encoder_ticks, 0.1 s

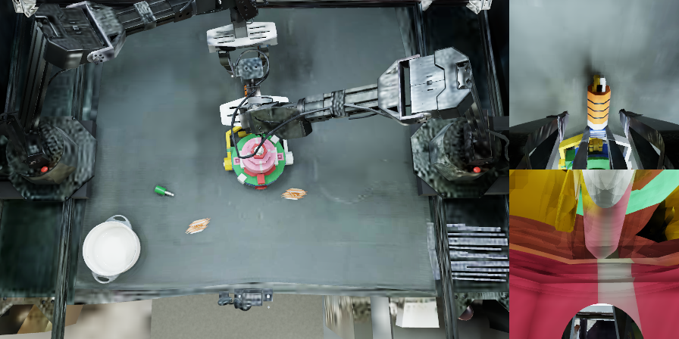R joints -4 32 1 -35 57 100, 123 -1 28, 48 4 -88, -11 99 -1, 24. L joints 31 36 -20 -15 77 -62, 202 16 75, -25 -8 -97, 11 -99 5, 53. Camera -264 -1 990, 24 0 -97, -1 -100 0
2007,2408,2061,1655,2697,3191,24,2398,2463,1820,1879,2926,1340,53

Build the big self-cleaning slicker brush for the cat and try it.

2005,2412,2059,1654,2698,3185,0,2414,2467,1812,1887,2928,1347,54
